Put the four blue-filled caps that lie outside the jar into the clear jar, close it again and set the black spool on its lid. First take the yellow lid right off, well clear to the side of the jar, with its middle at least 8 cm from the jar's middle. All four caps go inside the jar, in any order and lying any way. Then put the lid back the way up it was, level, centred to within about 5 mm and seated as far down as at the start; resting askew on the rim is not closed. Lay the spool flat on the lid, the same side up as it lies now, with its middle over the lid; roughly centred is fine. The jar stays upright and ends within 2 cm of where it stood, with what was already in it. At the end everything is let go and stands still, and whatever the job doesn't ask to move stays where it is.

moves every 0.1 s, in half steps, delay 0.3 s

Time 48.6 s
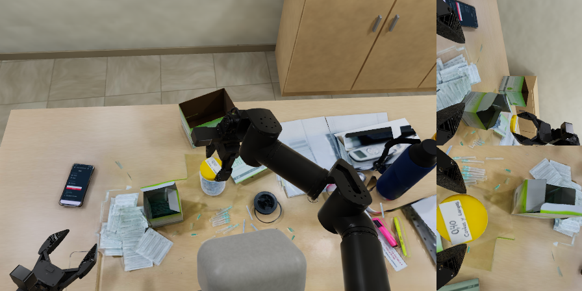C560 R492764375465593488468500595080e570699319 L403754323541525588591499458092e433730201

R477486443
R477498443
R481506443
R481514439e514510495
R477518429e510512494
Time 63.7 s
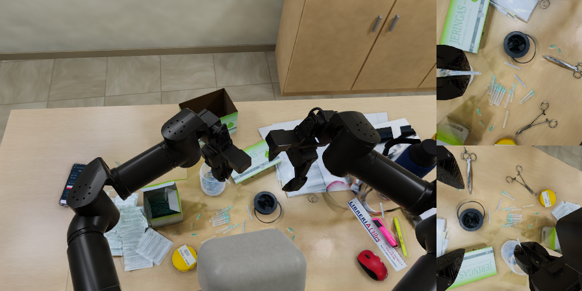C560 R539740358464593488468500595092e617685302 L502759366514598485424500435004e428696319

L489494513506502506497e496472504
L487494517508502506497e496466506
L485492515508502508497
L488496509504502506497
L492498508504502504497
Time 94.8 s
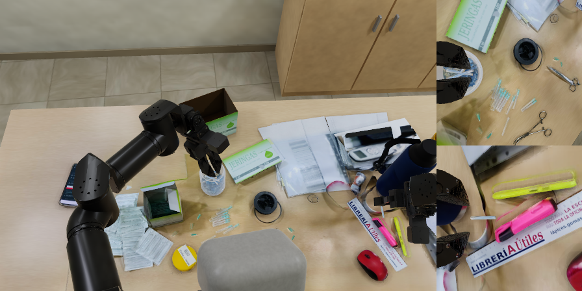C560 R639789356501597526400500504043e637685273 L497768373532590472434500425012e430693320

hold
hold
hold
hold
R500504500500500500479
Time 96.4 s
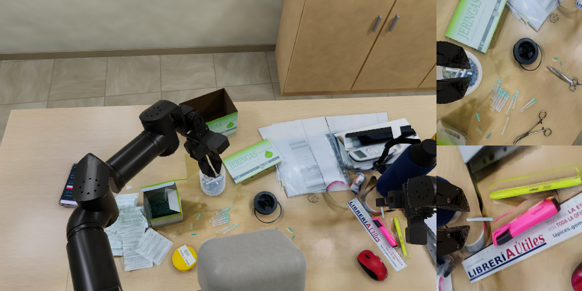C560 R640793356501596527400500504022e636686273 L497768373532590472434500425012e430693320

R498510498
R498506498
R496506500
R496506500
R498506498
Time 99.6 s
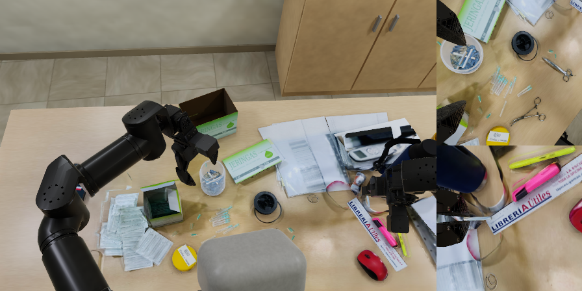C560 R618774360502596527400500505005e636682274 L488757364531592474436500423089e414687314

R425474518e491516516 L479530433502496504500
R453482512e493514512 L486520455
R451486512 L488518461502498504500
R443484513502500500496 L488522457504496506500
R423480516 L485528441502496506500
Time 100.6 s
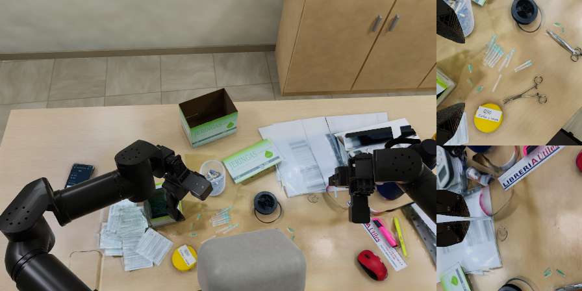C560 R592766365501596529400500505005e632686283 L481767342526594481440500420093e398688302

R452488510504498500496 L497514470502498504500
R441486515 L493516472506494506500
R420484512 L492522458504494508500
R452488510e481518521 L495516470
R453488512504498502496e479520519 L497514474502498504500
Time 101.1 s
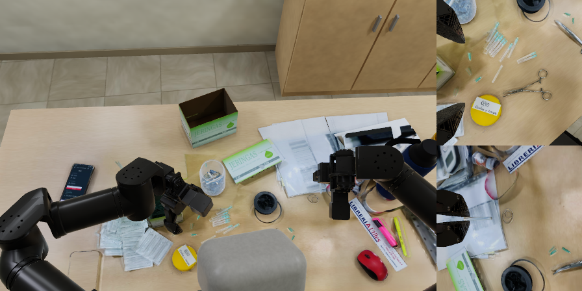C560 R578763367502595531400500505005e628688288 L478772335522596486445500417093e395690298

R439490515 L493518474504494506500
R423488514 L492522462502494508500
R450490508502498500496 L497514474
R455490512 L499514478500498504500
R441490515504500500496 L497516478504494506500
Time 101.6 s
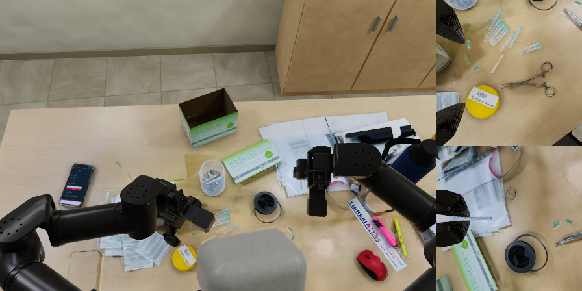C560 R562761370501595532400500504005e622692296 L476776328517598490449500414093e394691296

R425488516 L497520470504494506500
R454492510 L501512476
R455492512504500500496 L499512480500498506500
R443490515 L497516480502494508500
R429490513 L499518472502496508500e512524507
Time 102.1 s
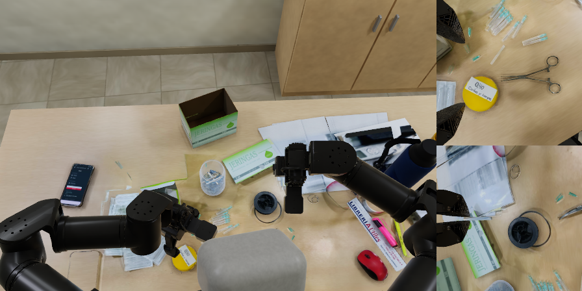C560 R548760372501594533400500503005e613694303 L474780322513599494454501411093e394693296

R431490515504498500496 L499518474502496508500
R431490515 L501520470500494506500
R445492513 L501516478502496504500
R447492515504500500496 L499518478502498504500
R439492517506502500496 L499520478502496506500
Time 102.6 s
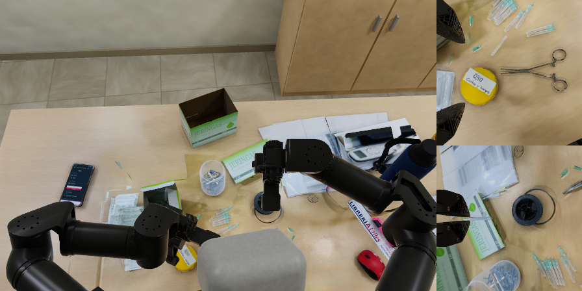C560 R532758374501594535400500503005e603696310 L472784318506600497459500409093e397697297

R454494510 L501514482
R460494510 L503514484498500502500
R453494516504500500496 L499518488500498504500
R441494513e453484520 L499520488
R447496513504500500496e457482518 L502518490
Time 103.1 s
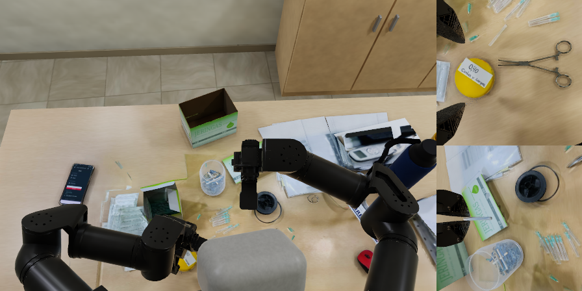C560 R519758377501593537400500503005e592697315 L471787314502600499462500407093e400700299

R455494514 L500512496
R455496512504498500496 L502506498
R461496512
R462496510504500500496
R478494509
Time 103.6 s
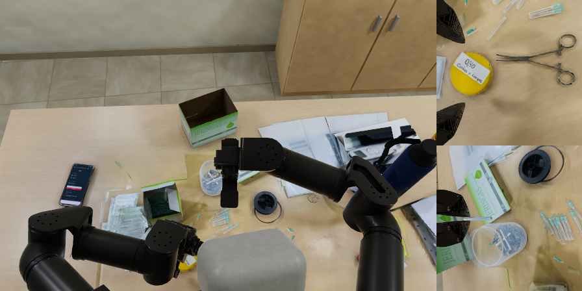C560 R506758379501592539400500502005e582695318 L471791312500600499463500407093e401702300

R480496507
R478498509e480480507 Le502512494
R478496507e482478507 Le500512494
R488494509
R488496509
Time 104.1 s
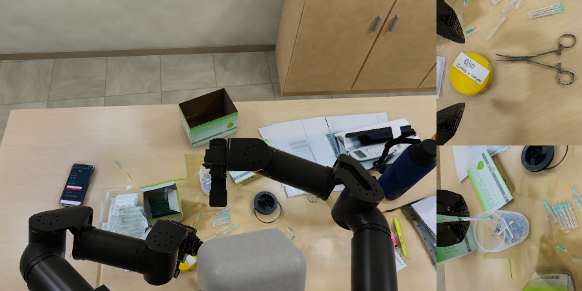C560 R499758380500591540400500502005e576695320 L471791312500600500463500407093e402702300

R486498505 L498498504
R486498505
R488498507504500500496
R488500507
R488502505
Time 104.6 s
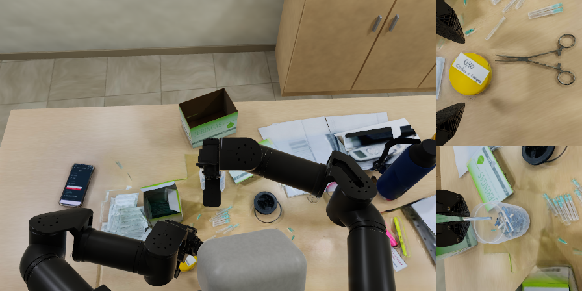C560 R495758381501591541400500502005e572692321 L471791312500600500463500407093e401703299

R492500502e492486504
R498498504e498486504
R500494506 Le502510496
R500494504 Le502510496
R500496504
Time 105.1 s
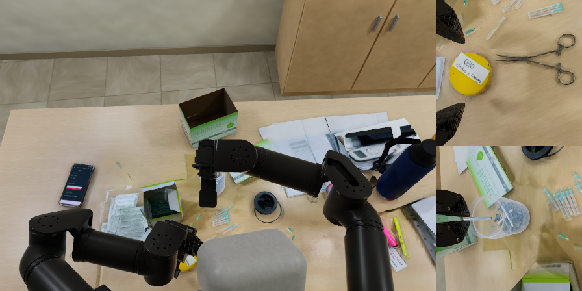C560 R493759381501591542400500502005e570692321 L471791312500600499463500407093e401704299

R500496504
R500496502
hold
hold
hold
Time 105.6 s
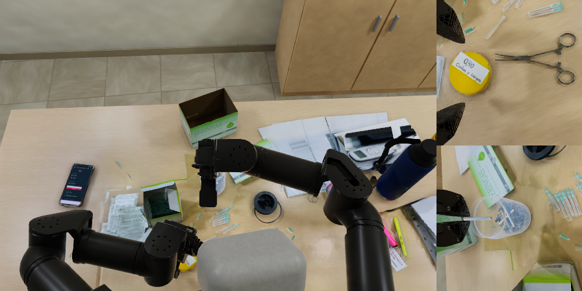C560 R493759381501591542400500502005e570691321 L471791312500600499463499407093e401704298

hold
R502510498 L498512498
R504522498 L498524498
R504532494 L496528496
R502532492 L498524498
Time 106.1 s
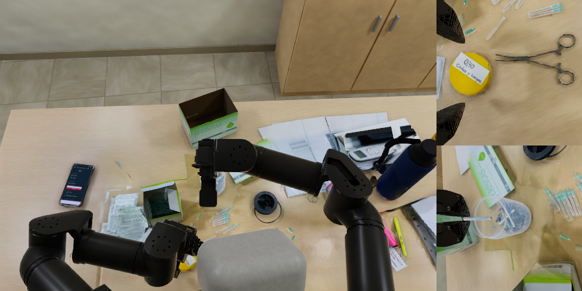C560 R493759382501591542400500502005e570691321 L471791312500600500463500407093e401705298

R500522494 L500516498
R500520494 L500512500
R500518496 L502510500
R500518494 L502508500
R500514496 L502508500
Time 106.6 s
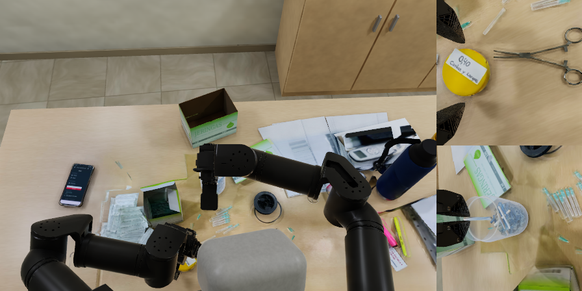C560 R494764381501590543400500502005e571693321 L470797312500600499463499407093e401707296

R500516496 L504504500502500500477e502514492
R500516496 L502502498500500500477e502514492
R500516496 L502502494498498500481
R500510496498500500514 L500500500500498500492
R498506496498500500507 L502500498500500500492
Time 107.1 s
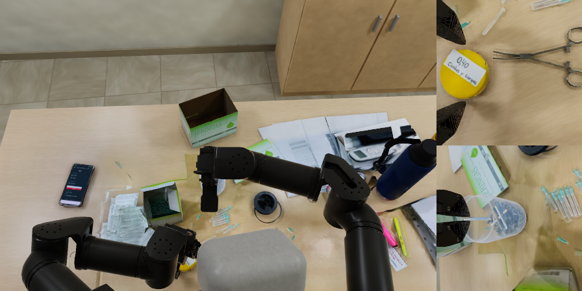C560 R494766381501590543400500502005e571695320 L471798312500600500463500407084e401709295

R498504496 L502500498500500500492
R498504496
R498504496
R498504496
R498504498
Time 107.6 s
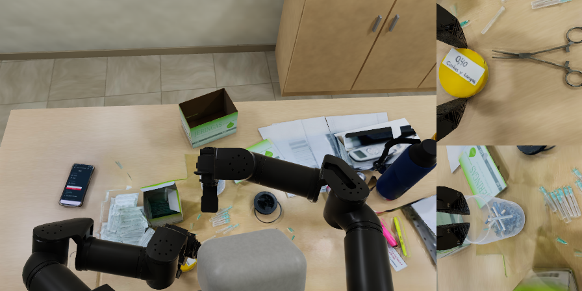C560 R494768381501591542400500502012e570695320 L471798312500600500464500407078e401709295

hold
hold
hold
R500484492
R499468486
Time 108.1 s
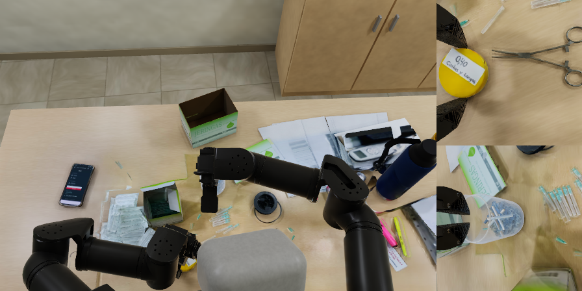C560 R494768380501591542400500502011e571695320 L471798312500600500464500407078e401709295

R501444484
R503432482
R523446477498508502540
R545466474492514502540
R561496473486522501540
R563512473482528503540e542496492
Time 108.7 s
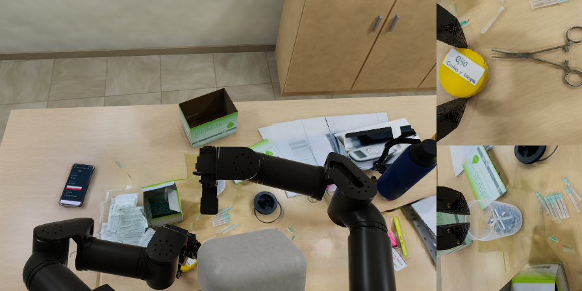C560 R495758375501591541400500503016e574693320 L471798312500600500464500407078e401709295

R539514482488518503540e530488497
R544514490490518500530 Le498510490
R553524481484524503515 Le498510490
R541520488490518502505
R537522486490518504500 L496500502
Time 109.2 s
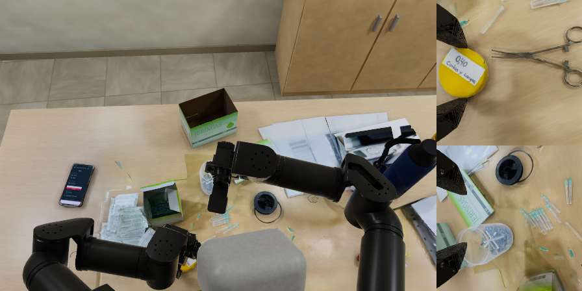C560 R507759369506596529402500521082e583692319 L471798312500600500464500407078e401710295

R547530482484526507500e537496488 L496500502
R541524488488520505500e530486495 L498500502
R538522492490518502500 L498482502
R541530488486526507500 L498462504
R545536488484528509500 L505442518
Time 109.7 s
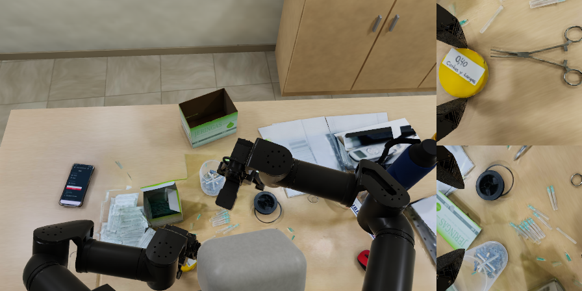C560 R518765364506599515408500540092e591695316 L471798311500600500464500407078e401710294

R536530490486524509500 L509434528e499482512
R528522493490520508500 L511434531e500484510
R524522495490520508500e522500491 L516442541
R522522495490520508500e518498491 L521444553502502496490
R526520497490520506500 L521444561
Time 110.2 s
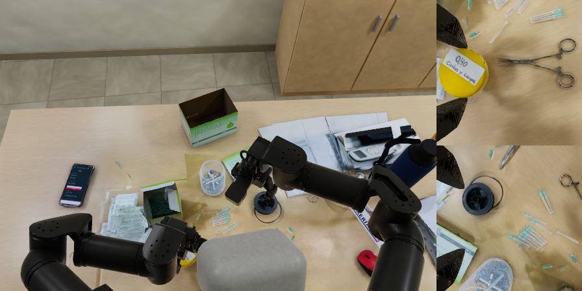C560 R527773361502600503418500557092e597697313 L471787314499600499464499407078e401706297

R518512499494514504500 L512462543
R514512499494514504500 L514468547
R514516497492518508500 L519466553500500498490
R520520497490522510500 L523458569
R514514499494514506500 L514470545
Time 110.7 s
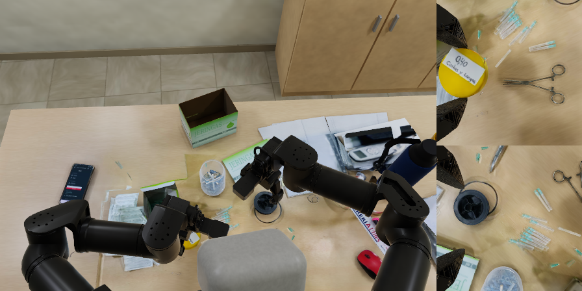C560 R531777360495600495427500569092e601698310 L475776324501600499463499407078e403702301

R512512499496514506500 L514474547500500496490
R510514500494518508500 L519472555e513476521
R516518497492520510500 L519464573502498496490e519470527
R510510500494514506500 L512474551
R512512499494516506500 L512478549502498496490
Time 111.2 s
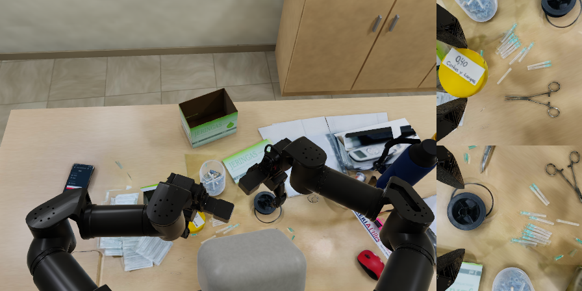C560 R534781359487599490438500579092e604701308 L479769336503600497463498407078e406699305

R508516500493522512500 L519476557498500496490
R512518499492522510500 L517476557500500496490
R512518499495524512500 L517480555500500494490
R506520500493526516500 L517482555500500494490e519482517
R510522500493522512500 L515480559500498494490e521480519
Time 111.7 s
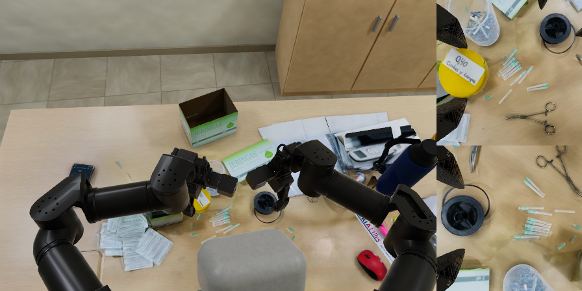C560 R536785358476596487452500588092e607704304 L483763350507600496463499407078e411695310

R506518502496516508500 L513482553500500496490
R504508502500508504500 L512490547498500494490
R506502502 L512490545498500494490
R502498502 L510494542498498494490
L510494538498500494490
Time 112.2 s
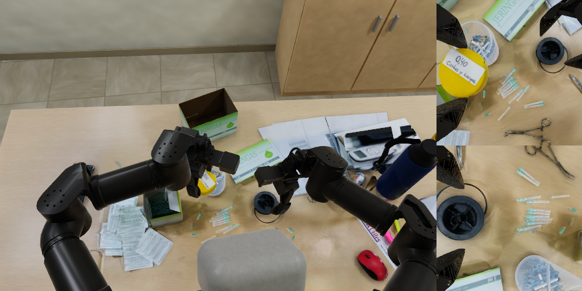C560 R536790358464593488467500594092e610707300 L488760362512599495463500407078e415692314

L508498534
R504498502 L505500528500500498490
L505500518
L503502516500500498490
L503504514e508492506
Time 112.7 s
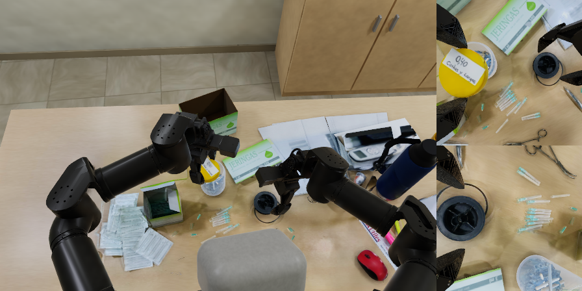C560 R537790358464593488468500595092e610708299 L491759371518598493463500407078e420692317

L501506512e506490506
L496504510
L498508508
L498510506
L498512504498500500490
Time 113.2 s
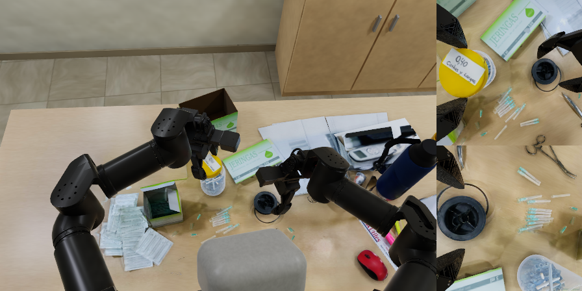C560 R537790358464593488468499595092e611708299 L492759375520598493464500407078e422691318

L498510500
L496506500
hold
hold
hold
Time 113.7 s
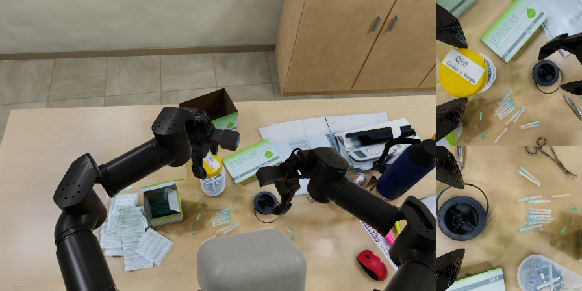C560 R537790358464593488468499595092e611708299 L492761376520598492464500407078e423691318

hold
hold
hold
hold
L500506500
L500510502
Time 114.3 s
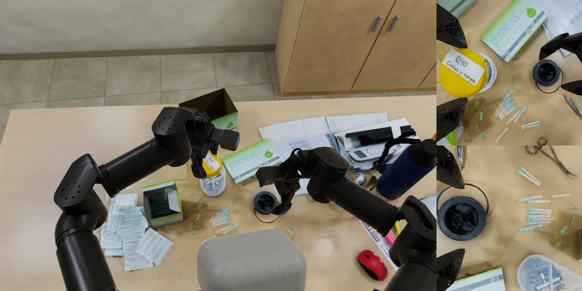C560 R537790358464593488468499595092e611708299 L492761376520598492464500407078e423692318

L500512504
L498512502
L498514500
L502510498
L506506496
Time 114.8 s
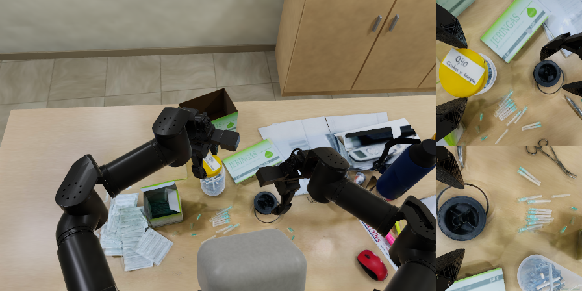C560 R537790358464593488468499595092e611708299 L492762377520598492464500407078e424692318

L510502496
L510502494
L508504496
L504504496502500502490
L502506496502500508490
